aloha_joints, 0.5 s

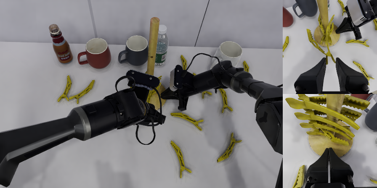R joints 8 124 -82 60 53 -118, 416 -82 23, 7 72 -69, 100 -7 3, 0. L joints -56 101 -77 24 50 -50, 300 -1 125, 45 -14 -88, -32 -95 -1, 24. Camera 1 4 695, 53 0 -85, 2 -100 2
[-0.972, 1.767, -1.345, 0.427, 0.866, -0.881, 0.24, 0.133, 2.173, -1.423, 1.039, 0.929, -2.058, 0.00]

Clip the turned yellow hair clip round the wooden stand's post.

[-0.972, 1.768, -1.359, 0.415, 0.865, -0.868, 0.00, 0.131, 2.194, -1.410, 1.020, 0.916, -2.054, 0.00]
